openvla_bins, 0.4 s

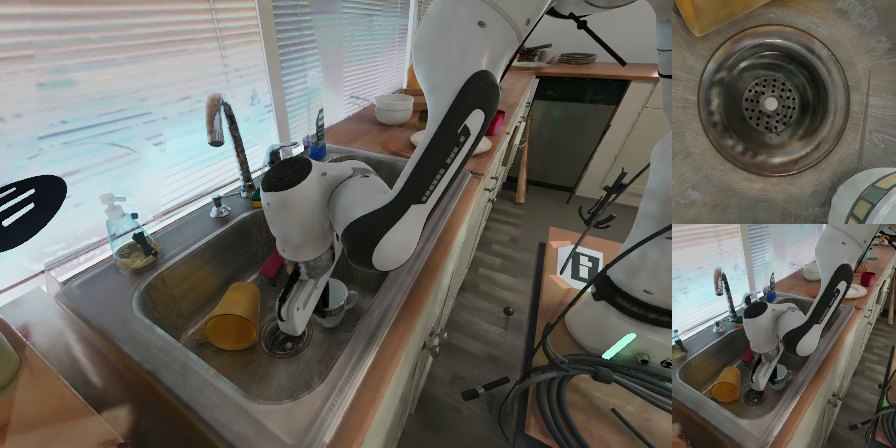R -30 179 596, 9 73 67, 36 -66 66, 6. Camera 381, -4 -82 -58

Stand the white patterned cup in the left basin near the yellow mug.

129 134 132 128 128 128 0
